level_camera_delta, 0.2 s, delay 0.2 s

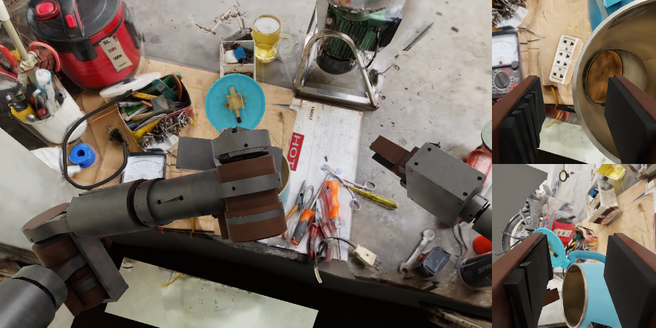R 225 497 258, -61 28 74, 41 91 -1, 30. L -39 547 256, -12 93 36, 99 15 -5, 35. Camera 790, 0 90 43, 100 0 0

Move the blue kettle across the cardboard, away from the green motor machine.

R497499498500500500501 L495550509500500501498
